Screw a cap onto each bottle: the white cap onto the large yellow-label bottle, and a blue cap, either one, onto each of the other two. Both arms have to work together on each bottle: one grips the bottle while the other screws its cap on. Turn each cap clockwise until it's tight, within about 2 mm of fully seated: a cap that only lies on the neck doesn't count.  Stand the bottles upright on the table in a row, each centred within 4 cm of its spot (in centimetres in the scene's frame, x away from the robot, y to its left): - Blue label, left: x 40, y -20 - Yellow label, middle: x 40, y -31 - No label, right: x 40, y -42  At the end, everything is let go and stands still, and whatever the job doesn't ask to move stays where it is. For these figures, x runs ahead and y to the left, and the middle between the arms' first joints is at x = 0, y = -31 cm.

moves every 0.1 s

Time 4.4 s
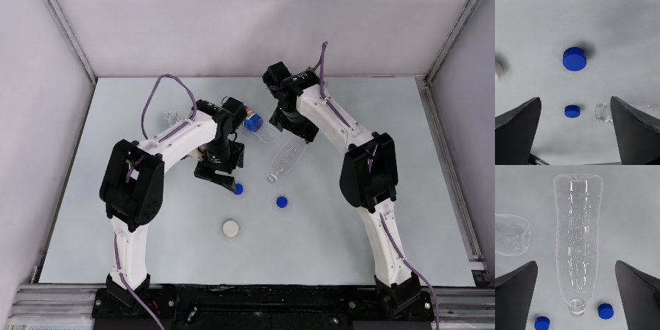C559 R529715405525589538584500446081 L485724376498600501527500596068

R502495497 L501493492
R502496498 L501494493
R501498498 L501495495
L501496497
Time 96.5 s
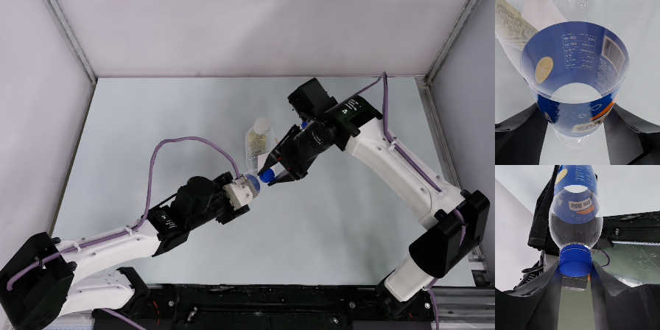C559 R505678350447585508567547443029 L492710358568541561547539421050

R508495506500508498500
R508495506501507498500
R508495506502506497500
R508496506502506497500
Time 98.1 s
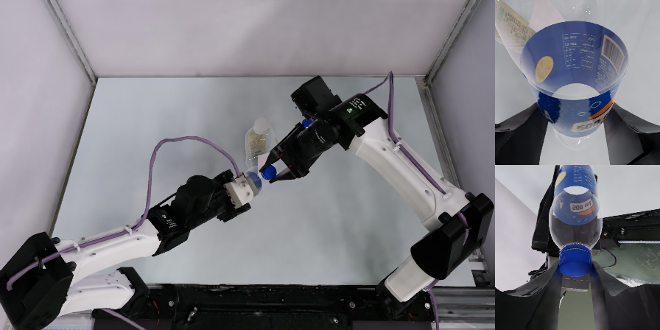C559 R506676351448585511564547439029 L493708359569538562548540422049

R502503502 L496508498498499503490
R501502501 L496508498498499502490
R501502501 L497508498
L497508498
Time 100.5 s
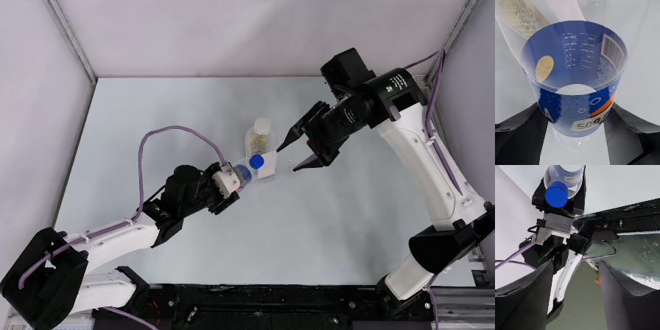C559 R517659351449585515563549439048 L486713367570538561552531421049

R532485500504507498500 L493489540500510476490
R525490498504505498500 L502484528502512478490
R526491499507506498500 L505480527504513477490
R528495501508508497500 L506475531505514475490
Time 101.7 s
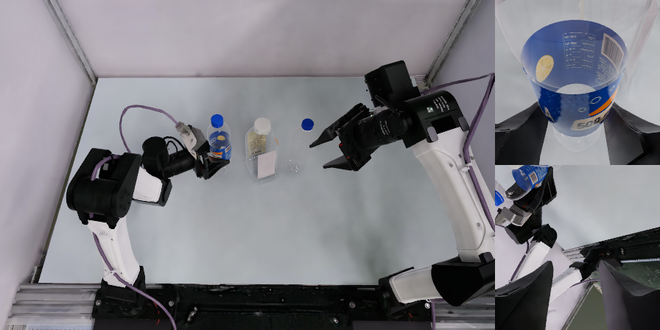C559 R533663355456583535553555436048 L480717393588504547547500412049

R514497515511509499500 L504491510505504494490
R513498515509508499500 L503492506505503496490
R514500513508508499500 L502494505504502497490
R514499513508509499500 L501497505504501498490
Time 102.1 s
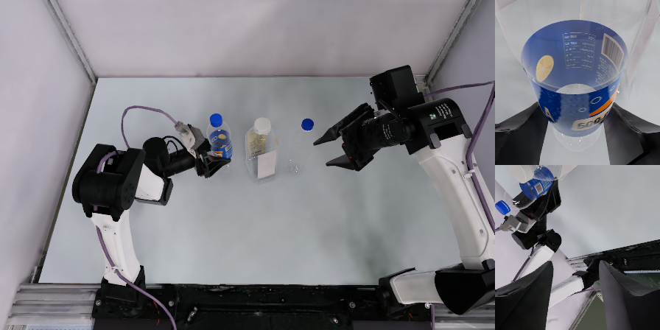C559 R535664357458581541551558436048 L481717394589501545545500411049

R514499512508509499500 L501499505503501498490
R513498511508508499500 L501500506503501499490
R512497510508508499500 L501500505503501499490
R510495509507507499500 L501498505
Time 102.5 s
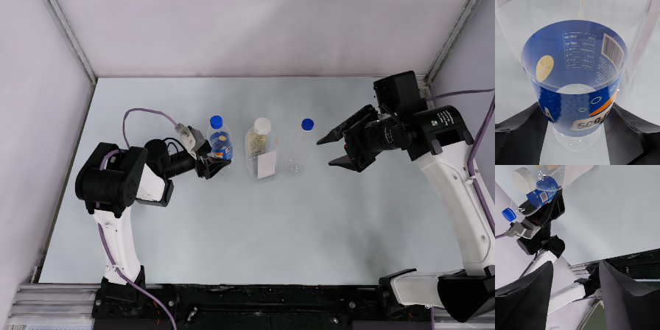C559 R537666359460580545549560437048 L481718394589501545545500411049

R509494508506506500500 L501495506503501499490
R508493507505505500500 L500494506503501499490
R507494506504505500500 L500494506
R507495505504504500500 L500495505
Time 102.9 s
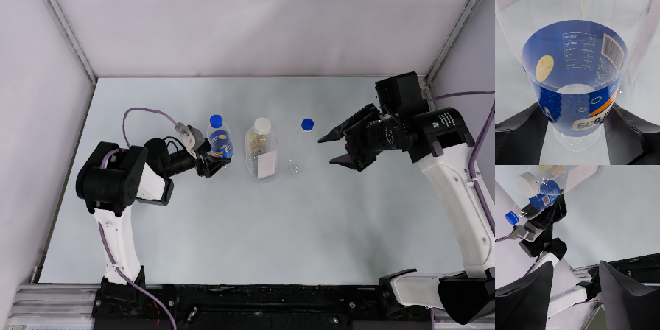C559 R538665360461579548548561437048 L481717395589499545545502411049

R506495504503504500500 L500498502
R505497503502503499500
R502499502
hold
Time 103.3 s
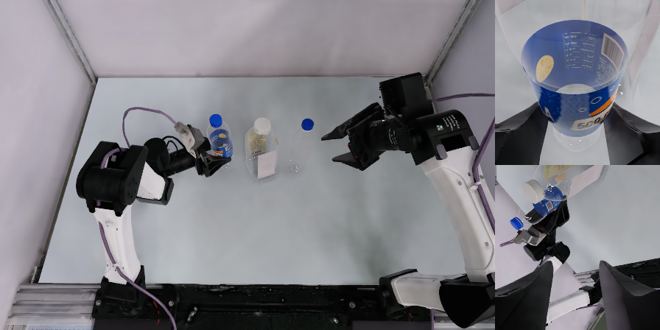C559 R539665360463578551546563437048 L481717395590498544544502410049

hold
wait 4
L500503501
L500506501
L500506501
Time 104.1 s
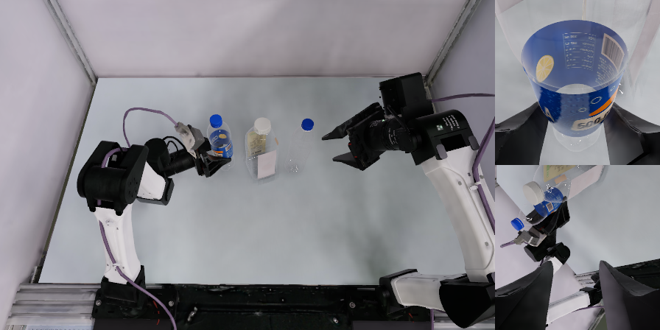C559 R539665361464578551546562437048 L481718395590499544544502410049

L500506500
L500505500
L500504500
R500498500 L500506500
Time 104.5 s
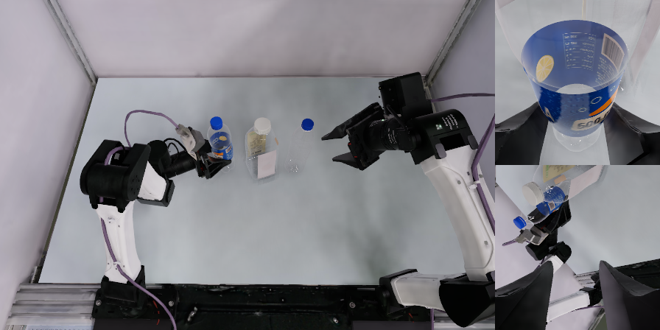C559 R539665361464578550546562437048 L481720395590499544544501410049

R500498500 L500503500
hold
hold
hold
hold
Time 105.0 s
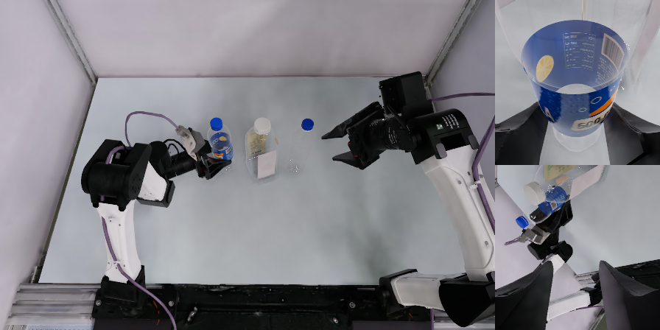C559 R539664361464578551546563437048 L481721395590498544544502410049

L500501500500499500514
hold
hold
L500501500499500500492
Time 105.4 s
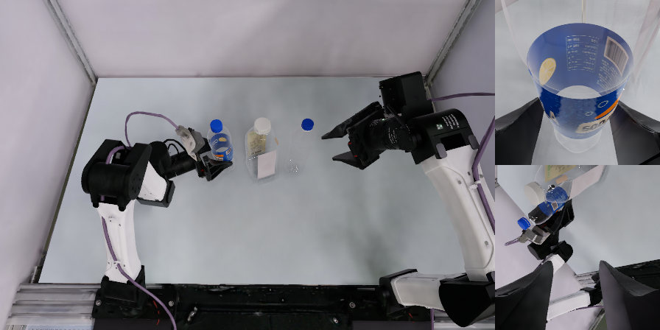C559 R539664361464578551546563437048 L481720395590498544544503410061

L500502500499500500490
L500502500499500500492
hold
hold
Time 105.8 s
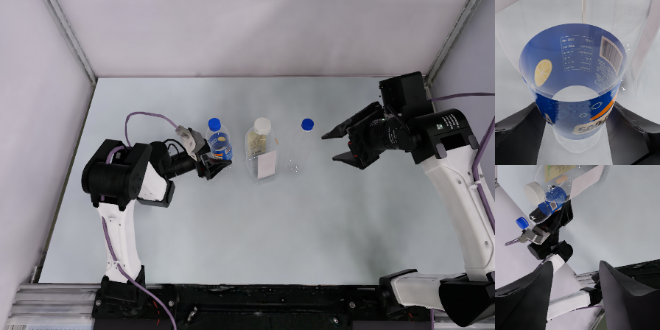C559 R539664361464578551546563437048 L481720395590498544544503410054

hold
L500502500499500500504
hold
hold
hold
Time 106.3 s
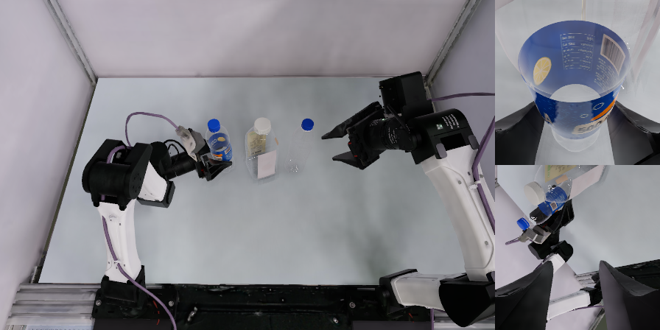C559 R539664361464578551546563437048 L481721395590498544544502410057

hold
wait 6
L500499500500500500510
L500499500500500500510
L500499500500500500507
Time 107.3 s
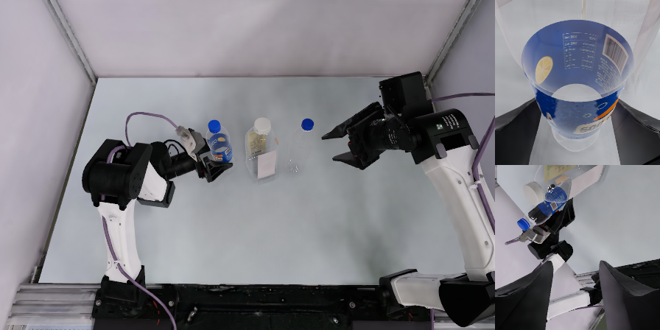C559 R539664361464578551546562437048 L481721395590499544544501410066

hold
hold
L500498500
L500498500501500500509
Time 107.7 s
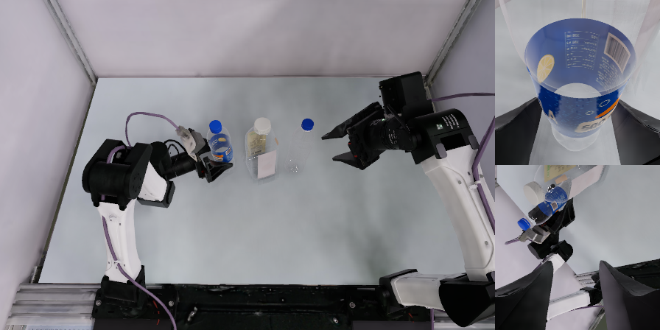C559 R539665361464578551546562437048 L481721395590499544544501410066

L500498500501500500509
L500498500501500500507
L500498500
L500498500
L500498500
L500498500
L500498500
hold
hold
L500498500
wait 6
L493495496500500500505
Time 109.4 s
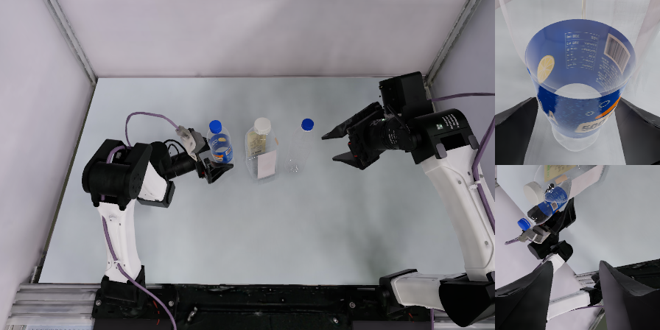C559 R539665361464578551546562437048 L481721395590499544544501410076

L485491493500500500505
L475487487
L469488481
L467486476497502500500
